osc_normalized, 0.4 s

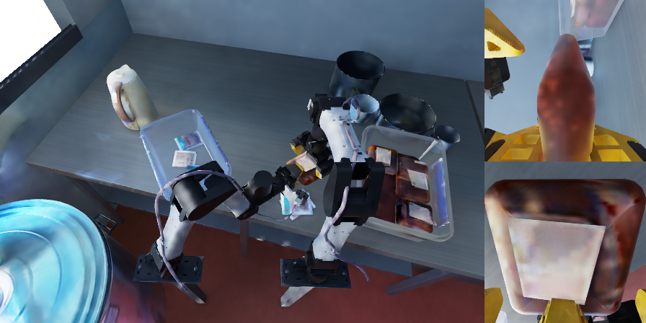R 311 -214 162, -3 4 -100, -82 -57 0, 93. L 299 -192 125, 57 -82 -4, -2 4 -100, 16. Camera -179 -20 890, 56 3 -83, 3 -100 -1

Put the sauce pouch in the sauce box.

[0.000, 0.003, -0.123, 0.000, 0.004, 0.000, -1.00, 0.000, 0.000, 0.000, 0.000, 0.000, 0.000, 0.77]
